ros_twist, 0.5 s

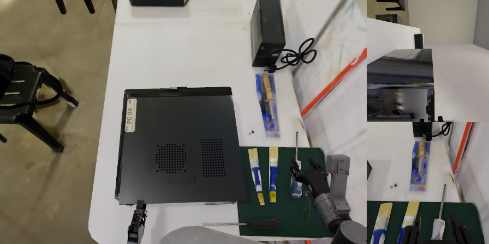R 394 -258 94, 82 17 -55, 20 -98 0, 47. L 160 184 171, 100 8 -6, 6 1 100, 24. Camera 112 63 831, 42 9 -90, 21 -98 0

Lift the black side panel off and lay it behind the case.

right_twist: {linear: {x: 0.000, y: 0.000, z: 0.000}, angular: {x: 0.00, y: 0.00, z: 0.00}}
right_gripper: {position: 0.047}
left_twist: {linear: {x: 0.015, y: -0.039, z: 0.004}, angular: {x: 0.01, y: -0.08, z: -0.17}}
left_gripper: {position: 0.024}
